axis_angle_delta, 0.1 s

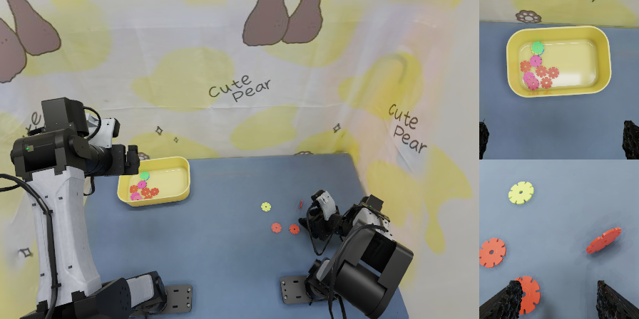R 202 -241 45, 50 56 -66, 58 -78 -22, 52. L 275 273 312, 49 0 -87, 1 -100 1, 94. Camera -89 -5 841, 56 -4 -83, -7 -100 0

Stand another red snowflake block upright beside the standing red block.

right position: 0.2 0.5 0.6; rotation: -0.36 -0.78 0.51 18.7; gripper: 5.2
left position: 0.0 0.0 0.0
